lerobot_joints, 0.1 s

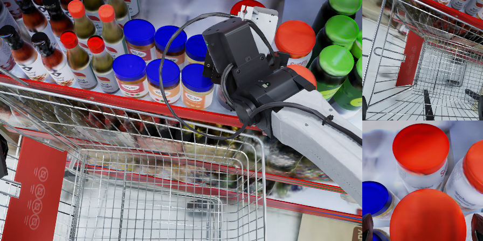R joints 21 92 67 -24 30 32, 423 -161 165, 71 -27 -65, -38 -92 -3, 88. L joints 13 78 97 -84 7 11, 274 276 292, 44 -2 -90, 1 -100 2, 98. Camera 58 26 802, 38 -7 -92, -19 -98 0
{"right_j1.pos": 20.5, "right_j2.pos": 91.9, "right_j3.pos": 67.2, "right_j4.pos": -24.1, "right_j5.pos": 30.3, "right_j6.pos": 32.1, "right_grip.pos": 90, "left_j1.pos": 13.4, "left_j2.pos": 77.6, "left_j3.pos": 97.3, "left_j4.pos": -84.3, "left_j5.pos": 6.9, "left_j6.pos": 11.3, "left_grip.pos": 100}

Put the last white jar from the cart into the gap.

{"right_j1.pos": 27.5, "right_j2.pos": 84.4, "right_j3.pos": 64.0, "right_j4.pos": -39.2, "right_j5.pos": 32.1, "right_j6.pos": 39.3, "right_grip.pos": 96, "left_j1.pos": 13.4, "left_j2.pos": 77.6, "left_j3.pos": 97.3, "left_j4.pos": -84.3, "left_j5.pos": 6.9, "left_j6.pos": 11.3, "left_grip.pos": 100}
